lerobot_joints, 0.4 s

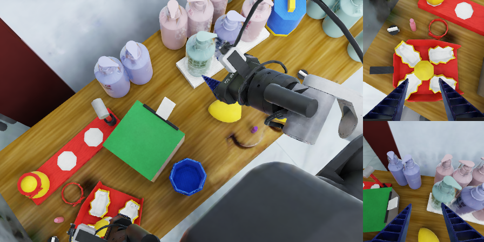R joints 21 -42 6 -143 -14 51 -63, 349 -265 276, 81 11 -58, 14 -99 0, 56. L joints 9 24 -39 -125 -19 86 21, 244 201 111, 45 22 -87, 45 -90 0, 57. Camera 173 -1 1135, 15 -14 -98, -68 -73 0
{"right_j1.pos": 20.8, "right_j2.pos": -41.8, "right_j3.pos": 5.5, "right_j4.pos": -143.2, "right_j5.pos": -13.8, "right_j6.pos": 51.4, "right_j7.pos": -63.2, "right_grip.pos": 54, "left_j1.pos": 8.6, "left_j2.pos": 24.1, "left_j3.pos": -39.1, "left_j4.pos": -124.5, "left_j5.pos": -19.3, "left_j6.pos": 85.7, "left_j7.pos": 20.6, "left_grip.pos": 55}

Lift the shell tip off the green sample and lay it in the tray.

{"right_j1.pos": 20.8, "right_j2.pos": -41.8, "right_j3.pos": 5.5, "right_j4.pos": -143.2, "right_j5.pos": -13.8, "right_j6.pos": 51.4, "right_j7.pos": -63.2, "right_grip.pos": 55, "left_j1.pos": 6.3, "left_j2.pos": 23.9, "left_j3.pos": -37.5, "left_j4.pos": -117.0, "left_j5.pos": -17.5, "left_j6.pos": 80.2, "left_j7.pos": 19.6, "left_grip.pos": 56}
